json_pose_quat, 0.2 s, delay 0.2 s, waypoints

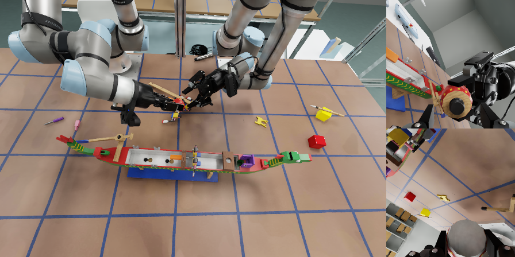R 452 -2 240, -20 79 -58, -74 -51 -44, 46. L 426 33 243, 61 -79 -9, -30 -33 89, 56. Camera 816 17 706, -50 7 -86, 2 100 6
{"right": {"position": [0.452, -0.002, 0.240], "rotation": [0.372, -0.827, 0.325, 0.270], "gripper": 0.046}, "left": {"position": [0.426, 0.033, 0.243], "rotation": [0.574, 0.733, 0.074, 0.358], "gripper": 0.056}}

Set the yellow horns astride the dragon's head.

{"right": {"position": [0.451, -0.002, 0.240], "rotation": [0.374, -0.825, 0.325, 0.273], "gripper": 0.006}, "left": {"position": [0.442, 0.041, 0.256], "rotation": [0.574, 0.733, 0.075, 0.357]}}
